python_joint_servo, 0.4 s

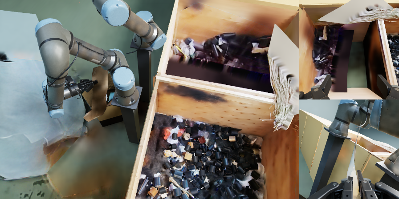R joints -235 -127 -121 -102 81 -205, -227 -172 932, 72 68 -13, 67 -63 38, 12. L joints -45 -55 -110 -85 72 41, 378 293 1347, 48 0 -88, -1 -100 0, 87. Camera 286 -849 2229, -10 43 -90, 98 22 0
right.servo_j([-4.110, -2.225, -2.119, -1.774, 1.412, -3.571])
right.gripper.move(0.012)
left.servo_j([-0.791, -0.955, -1.924, -1.476, 1.254, 0.723])
left.gripper.move(0.087)

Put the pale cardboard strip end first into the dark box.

right.servo_j([-4.272, -2.462, -2.076, -1.686, 1.351, -3.246])
right.gripper.move(0.000)
